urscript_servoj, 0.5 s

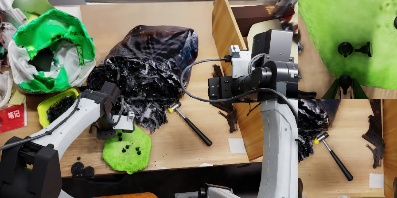R joints -13 78 99 -84 -6 -11, 278 -272 305, 46 -1 -89, -2 -100 0, 98. L joints -22 100 68 -60 0 66, 272 109 58, -4 2 -100, -100 -3 4, 14. Camera 15 -33 774, 48 -3 -88, -8 -100 -2
servoj([-0.2350, 1.3573, 1.7245, -1.4630, -0.0982, -0.1961]) # right
rq_move(0) # right
servoj([-0.3819, 1.7442, 1.1829, -1.0543, 0.0023, 1.1509]) # left
rq_move(218) # left

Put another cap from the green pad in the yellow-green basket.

servoj([0.1383, 1.5108, 1.0075, -0.6309, 0.0669, 1.2427]) # left
rq_move(224) # left
